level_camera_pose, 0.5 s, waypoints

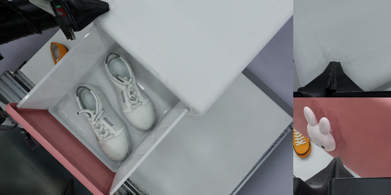R -185 456 -182, 6 9 99, 100 -1 -6, 0. L -88 361 206, 91 15 39, 39 2 -92, 0. Camera 870, 0 100 6, 100 0 0
R454614205506509599600499494000 L478590302591515539539502408000

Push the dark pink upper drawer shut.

R453617205509510599600499492000 L479597303589523538539499408000
